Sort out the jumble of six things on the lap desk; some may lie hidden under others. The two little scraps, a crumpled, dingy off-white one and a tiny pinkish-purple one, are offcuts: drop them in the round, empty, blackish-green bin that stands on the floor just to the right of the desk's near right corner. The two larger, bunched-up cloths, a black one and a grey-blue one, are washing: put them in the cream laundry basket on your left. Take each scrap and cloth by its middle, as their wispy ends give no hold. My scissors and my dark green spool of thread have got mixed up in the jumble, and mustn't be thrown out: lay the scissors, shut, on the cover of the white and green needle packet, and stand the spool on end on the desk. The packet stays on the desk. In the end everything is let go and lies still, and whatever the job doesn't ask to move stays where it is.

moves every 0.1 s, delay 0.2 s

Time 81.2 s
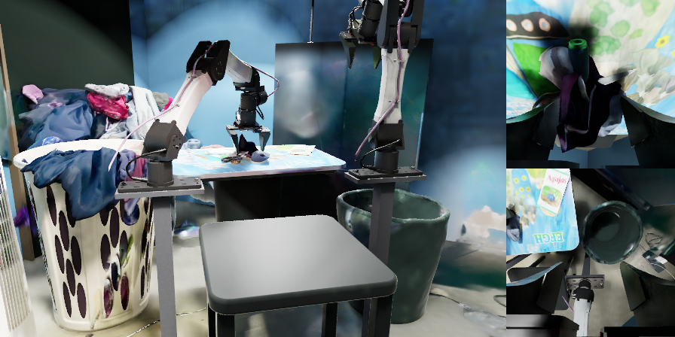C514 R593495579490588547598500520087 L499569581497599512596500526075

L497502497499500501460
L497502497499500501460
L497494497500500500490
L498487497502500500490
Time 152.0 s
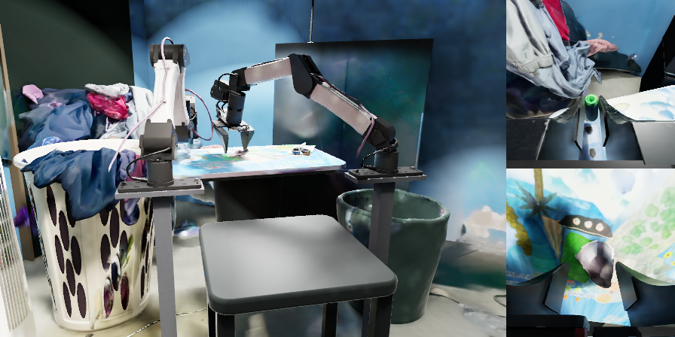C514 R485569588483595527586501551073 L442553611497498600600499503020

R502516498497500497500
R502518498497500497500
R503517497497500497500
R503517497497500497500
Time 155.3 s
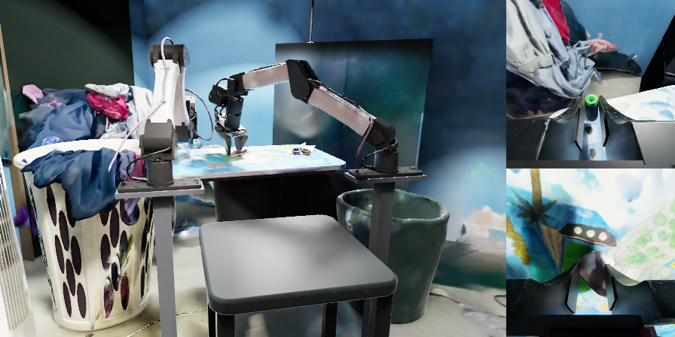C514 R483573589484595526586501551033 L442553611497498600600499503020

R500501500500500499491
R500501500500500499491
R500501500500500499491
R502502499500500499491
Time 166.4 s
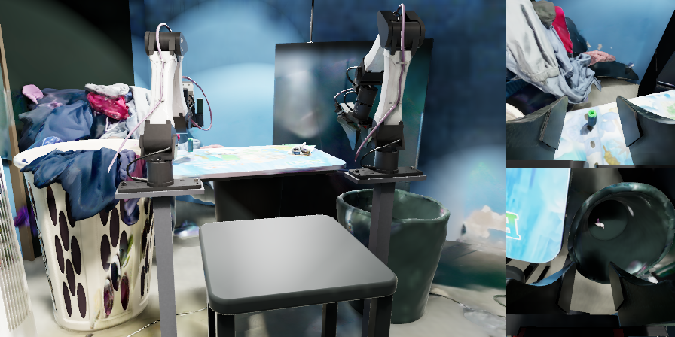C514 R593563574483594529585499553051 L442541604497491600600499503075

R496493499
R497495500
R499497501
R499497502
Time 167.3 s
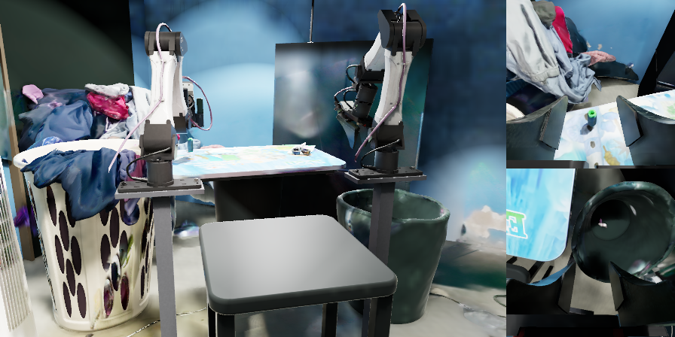C514 R592561573482594530586501551051 L442541604497491600600499503075

hold
hold
hold
hold
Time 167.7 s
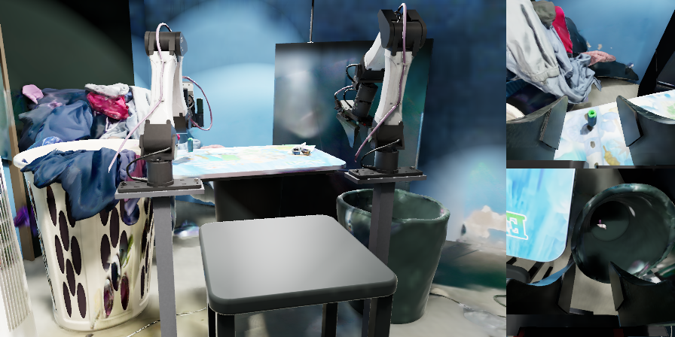C514 R592561573482594530586501551051 L442541604497491600600499503075

hold
hold
hold
hold
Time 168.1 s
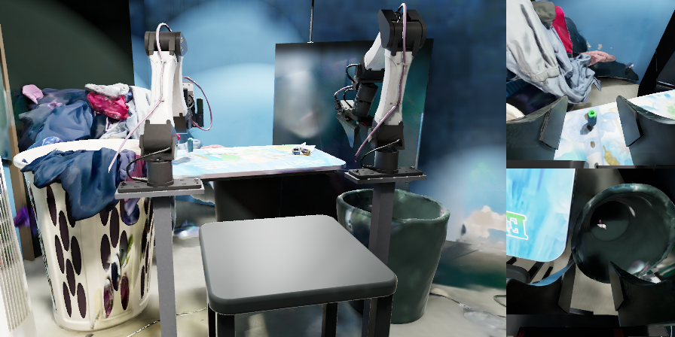C514 R592561573482594530586501551051 L442541604497491600600499503075

hold
hold
hold
hold
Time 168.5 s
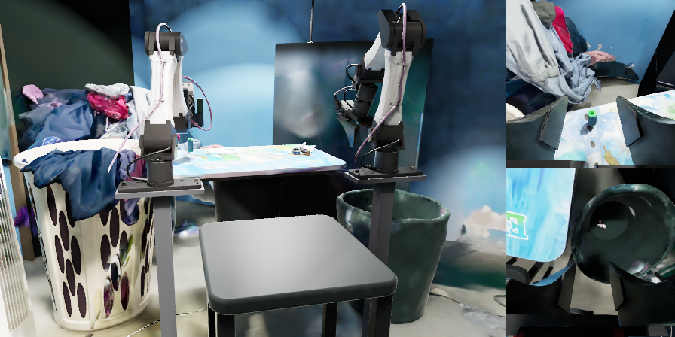C514 R592561573482594530586501551051 L442541604497491600600499503075

hold
hold
hold
hold
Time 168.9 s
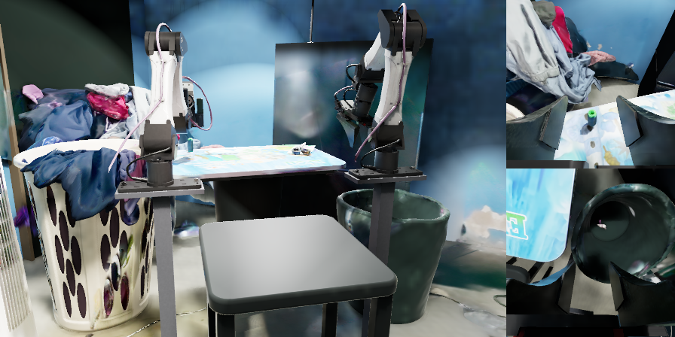C514 R592561573482594530586501551051 L442541604497491600600499503075

done
